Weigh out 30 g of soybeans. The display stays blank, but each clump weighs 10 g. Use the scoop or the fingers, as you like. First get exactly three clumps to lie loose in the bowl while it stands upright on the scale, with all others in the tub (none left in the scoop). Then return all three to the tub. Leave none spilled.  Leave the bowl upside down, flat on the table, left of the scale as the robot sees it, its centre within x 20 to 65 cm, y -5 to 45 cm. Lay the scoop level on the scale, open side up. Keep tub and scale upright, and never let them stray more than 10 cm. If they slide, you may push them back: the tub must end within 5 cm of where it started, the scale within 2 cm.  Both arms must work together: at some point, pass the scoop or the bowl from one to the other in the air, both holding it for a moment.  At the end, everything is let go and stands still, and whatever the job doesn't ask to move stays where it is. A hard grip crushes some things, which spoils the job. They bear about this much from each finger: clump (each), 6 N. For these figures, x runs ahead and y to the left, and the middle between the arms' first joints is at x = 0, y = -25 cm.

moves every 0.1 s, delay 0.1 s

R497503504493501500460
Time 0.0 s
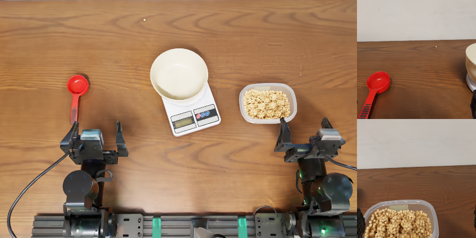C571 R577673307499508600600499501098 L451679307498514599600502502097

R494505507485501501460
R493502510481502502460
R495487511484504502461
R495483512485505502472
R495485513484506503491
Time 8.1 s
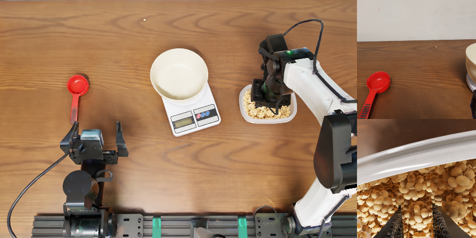C571 R563708330501600499599499486028 L451679307498514599600503502097

hold
hold
R500500499500499500494
R500500499500499500494
hold
hold
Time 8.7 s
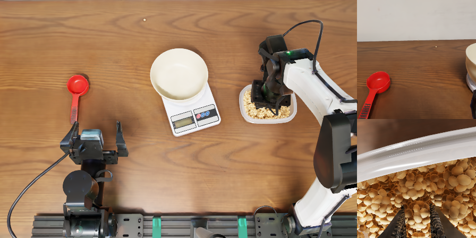C571 R563708329501600498599499487023 L451679307498514599600503502097

R499492501
R500485501
R499475503
R498466509504500501500
R497455514507500501500
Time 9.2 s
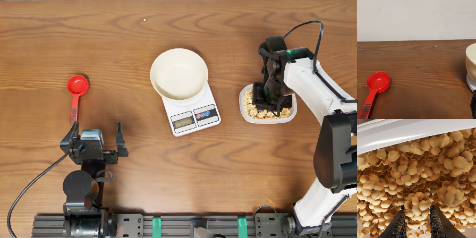C571 R564707326502600492599497487023 L451679307498514599600503502097

R497448514508500501500
R497456515509500502500
R497468515510500502500
R498478511508500502500
R499482509506500501500
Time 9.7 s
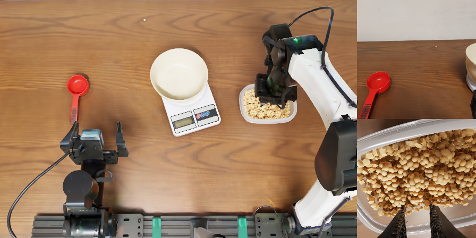C571 R563698328502600493599497487023 L451679307498514599600503502097

R499482509506500501500
R499482510507500501500
R499484508506500501500
R500488505505500501500
R500494503
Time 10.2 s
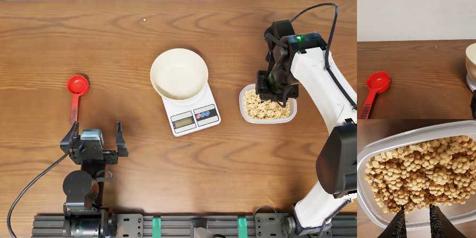C571 R563694329501600497599499487023 L451679307498514599600503502097

hold
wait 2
R498505500
R497509499
R496511498
R495514496
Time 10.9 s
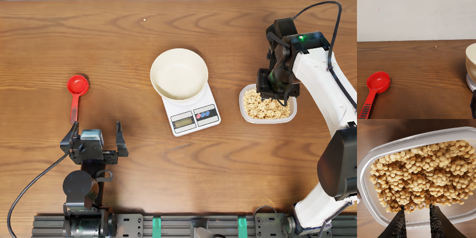C571 R563693330501600500599499487023 L451679307498514599600503502097

R495517493496501499500
R495518492496501499500
R495519492496501499500
R495518491496501499500
R495516491495500499500
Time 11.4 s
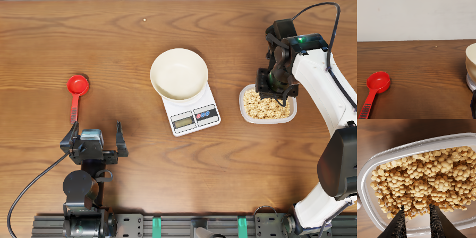C571 R563694331500600502599500486023 L451679307498514599600503502097

R495514492496500499500
R495514492496500499500
R495514492496500499500
R495514492496500499500
R497512493496500499500
R499509496
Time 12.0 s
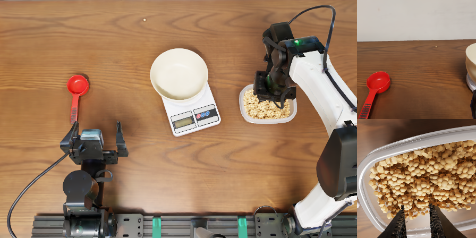C571 R562696330501600500599499486023 L451679307498514599600503502097

R500507498
R500505499
R500503499
hold
hold
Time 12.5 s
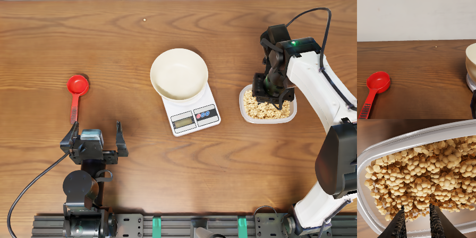C571 R562698329501600498599499486023 L451679307498514599600503502097

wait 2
R500501501500499500506
R500503501500499500506
R500506501
R501508500
R501510499
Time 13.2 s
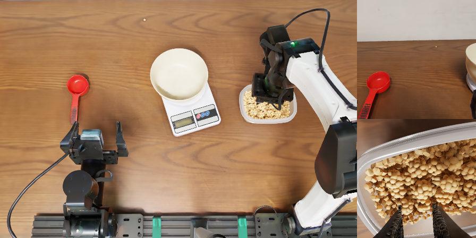C571 R562699329501600498599499486028 L451679307498514599600503502097

R502511499
R502511499
R503511499
R503510499
R503509499
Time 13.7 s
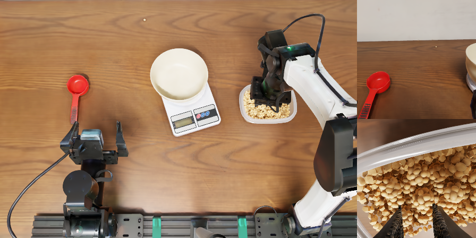C571 R562704329501600498599499486028 L451679307498514599600503502097

R503506500
R503505500
R504505500
R504506500
R504506500
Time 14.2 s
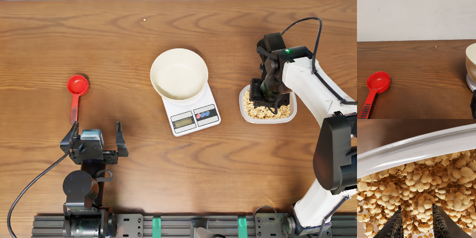C571 R562706329501600498599499486028 L451679307498514599600503502097

R504505500
R504505500
R503503500
R503502500
R503500500
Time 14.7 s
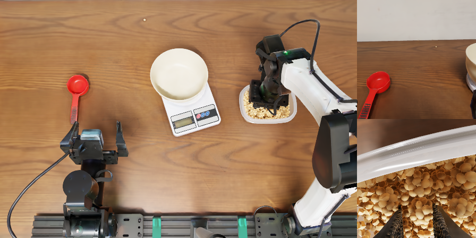C571 R562708329501600498599499486028 L451679307498514599600503502097

R503500500
R503500500
R503500500
R503500500
R502500500
R502500500
R502500500
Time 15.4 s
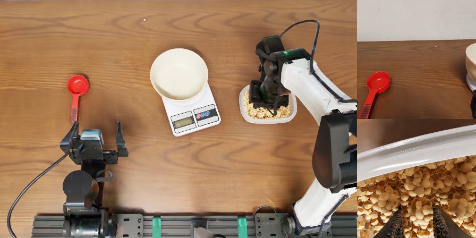C571 R562708329501600497599499487028 L451679307498514599600503502097

R502499501
R502499501
hold
hold
hold
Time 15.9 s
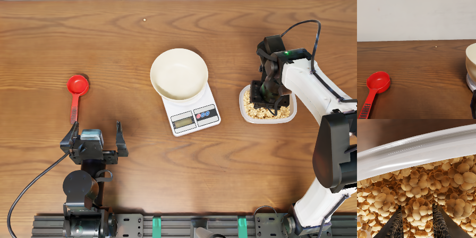C571 R562709329501600497599499487028 L451679307498514599600503502097

hold
R500499501500499501493
R500499501500499501493
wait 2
R499492501
R499485501
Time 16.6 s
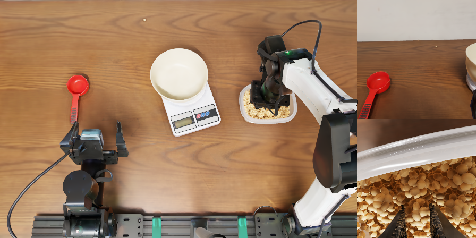C571 R563709329501600497599499488023 L451679307498514599600503502097

R499476502
R498467506503500501500
R498458509505500501500
R498450510506500501500
R498458510507500501500
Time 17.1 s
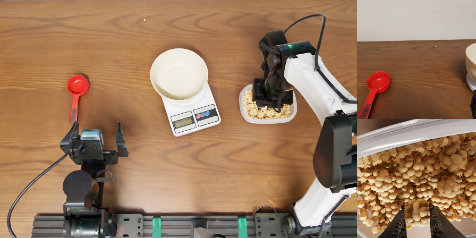C571 R563702327502600492599497488023 L451679307498514599600503502097

R498470510508500501500
R498481506506500501500
R499485504504500501500
R499485504504500501500
R499485504504500501500
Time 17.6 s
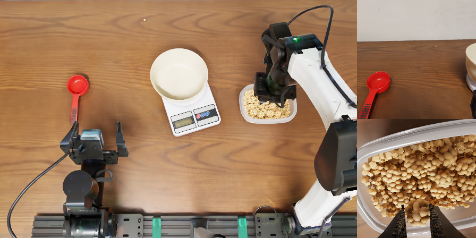C571 R563697329501600494599498488023 L451679307498514599600503502097

R499486505505500501500
R499489503504500501500
R499494502
R499499501
hold
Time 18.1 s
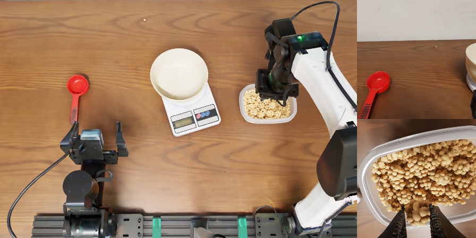C571 R562693330501600499599499488023 L451679307498514599600503502097

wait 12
R486498502
R472494504
R469494506501501501500
R462497505
R460498504500502501500
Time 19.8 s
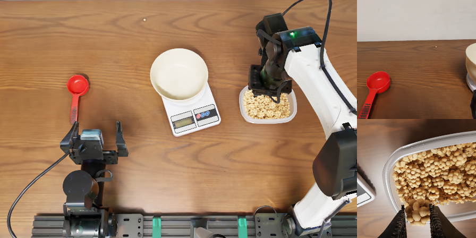C571 R556689332500600501599501489023 L451679307498514599600503502097

R457497506
R455497505
R455499506500502501500
R456501506
R455502505500502501500
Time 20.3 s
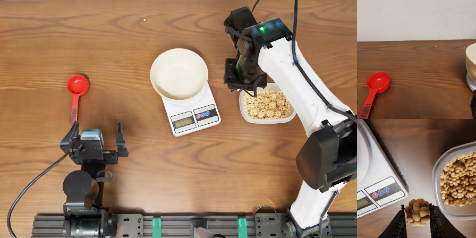C571 R539686335498600504599503489023 L451679307498514599600503502097

R454503505
R455504504500503501500
R455506504
R455507504
R455508505500502500500
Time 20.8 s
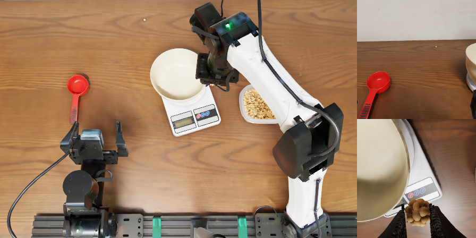C571 R522684338496600506599505489023 L451679307498514599600503502097

R455514505
R456519504500502500500
R462521503
R474532500
R484542498
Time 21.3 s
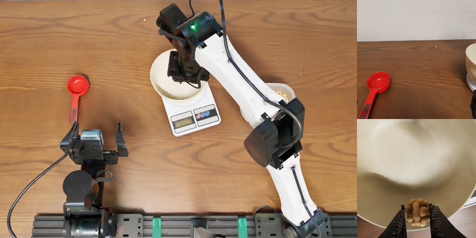C571 R505688340493600507599507489023 L451679307498514599600503502097

R491541497
R498542491497501496500
R497540492498500497500
R499535490498500497500
R499527490498500497500
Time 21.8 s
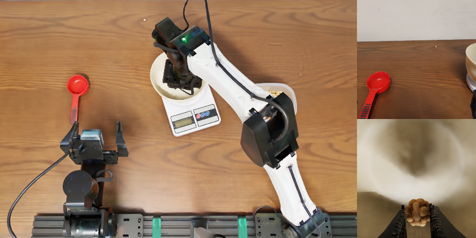C571 R503701342493599507599508487023 L451679307498514599600503502097

R499518491
R498513492
R498510493
R498509492
R498509493
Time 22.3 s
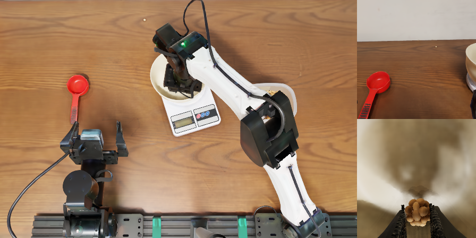C571 R503705341494600507599507487023 L451679307498514599600503502097

R498509493
R498509493499499498505
R499507494499499498505
R500488497
R501470499
R499451503
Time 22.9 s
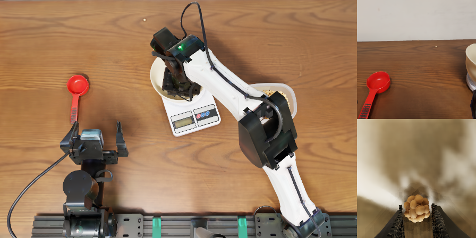C571 R503705338496600504599505487027 L451679307498514599600503502097

R495441509504500502500
R495462509504500502500
R496488508
R500505503
R500506502
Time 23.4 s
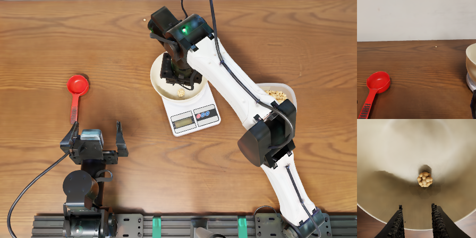C571 R502688339493600507599508488027 L451679307498514599600503502097

R500503502
R500502503
R500502502
R500502502
hold
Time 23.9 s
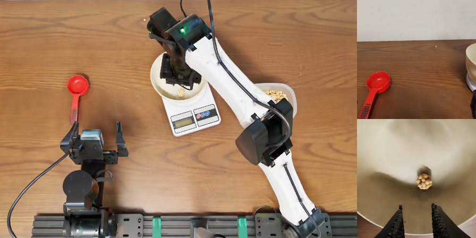C571 R502689340494600506599506487027 L451679307498514599600503502097

hold
hold
hold
R515499497503497500505
R530498495506494500505
R534493491505494500500
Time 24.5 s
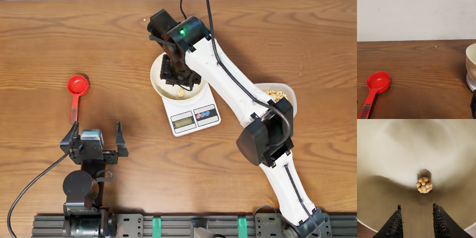C571 R503693339495600507599506489030 L451679307498514599600503502097

R540479493509493502505
R545476497512492503505
R548480494511492501500
R549485492510491501505
R548489490510490501505
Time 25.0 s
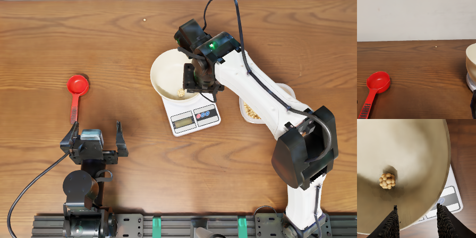C571 R517691336492598516600508498036 L451679307498514599600503502097

R547492488509490500500
R546492487510489501500
R546494486511488501500
R544495485510489501500
R543498483509489501500
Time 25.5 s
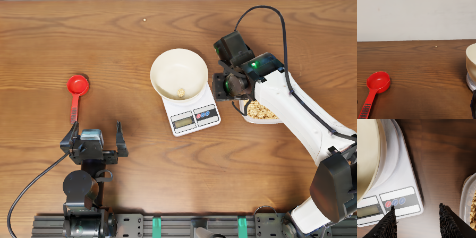C571 R534690333490596527599508509040 L451679307498514599600503502097

R541501483509488502500
R537503482508488502500
R530506486507489502500
R522508490506490502500
R518510491504491502500
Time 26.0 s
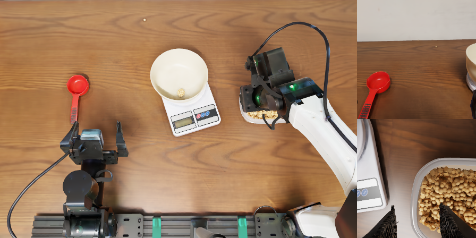C571 R550692330487592537598507518040 L451679307498514599600503502097

R511507492503493502500
R505506495502494503500
R502505498502496503500
R502507498502497503500
R502510497501498503500
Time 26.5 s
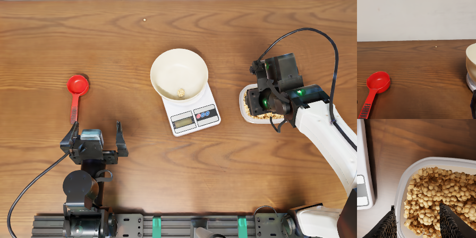C571 R554695330485591539597506524040 L451679307498514599600503502097

R503512497499498503500
R503513497498499503500
R503515497498499502500
R502512496
R502510494
